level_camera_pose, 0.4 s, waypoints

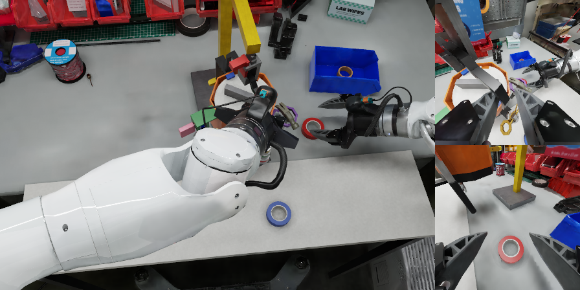R 252 826 478, -76 56 33, 40 0 92, 72. L 99 631 375, 32 64 70, 91 1 -42, 21. Camera 899, 0 90 44, 100 0 0
R563707369424556533540500592072 L525658344532564570591501458021

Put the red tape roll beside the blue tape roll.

R564708371425558532540500592073
